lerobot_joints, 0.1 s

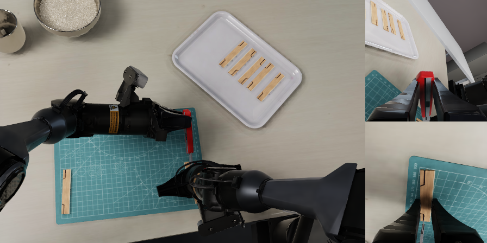R joints 65 90 -24 -24 22 -106, 149 -138 17, 23 2 -97, -10 100 -1, 13. L joints -43 121 -62 66 -63 -83, 258 -125 87, -7 -97 -24, -63 -14 76, 16. Camera -2 -1 850, 31 -15 -94, -16 -98 10
{"right_j1.pos": 65.5, "right_j2.pos": 90.3, "right_j3.pos": -23.7, "right_j4.pos": -24.2, "right_j5.pos": 22.3, "right_j6.pos": -105.6, "right_grip.pos": 14, "left_j1.pos": -43.3, "left_j2.pos": 121.0, "left_j3.pos": -61.7, "left_j4.pos": 66.3, "left_j5.pos": -63.1, "left_j6.pos": -82.7, "left_grip.pos": 17}

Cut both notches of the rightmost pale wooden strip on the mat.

{"right_j1.pos": 65.5, "right_j2.pos": 90.3, "right_j3.pos": -23.7, "right_j4.pos": -24.2, "right_j5.pos": 22.3, "right_j6.pos": -105.6, "right_grip.pos": 0, "left_j1.pos": -43.4, "left_j2.pos": 121.9, "left_j3.pos": -61.9, "left_j4.pos": 66.0, "left_j5.pos": -63.4, "left_j6.pos": -81.9, "left_grip.pos": 0}
